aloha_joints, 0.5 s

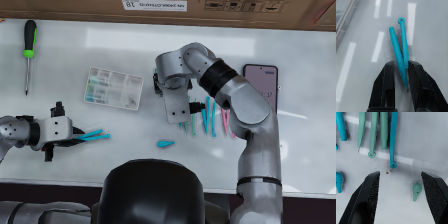R joints -85 -17 79 45 -27 -54 64, 284 -12 32, -1 0 -100, -20 98 0, 46. L joints -11 83 -45 7 -36 -24 -53, 170 190 21, 6 -71 -71, -99 -13 4, 13. Camera 74 -10 900, 18 1 -98, 4 -100 0
[-0.200, 1.457, -0.785, 0.128, -0.624, -0.414, -0.924, 0.16, -1.492, -0.295, 1.371, 0.783, -0.479, -0.949, 1.113, 0.56]

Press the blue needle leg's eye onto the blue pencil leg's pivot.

[-0.210, 1.454, -0.771, 0.149, -0.624, -0.432, -0.932, 0.00, -1.494, -0.295, 1.377, 0.783, -0.479, -0.950, 1.111, 0.55]
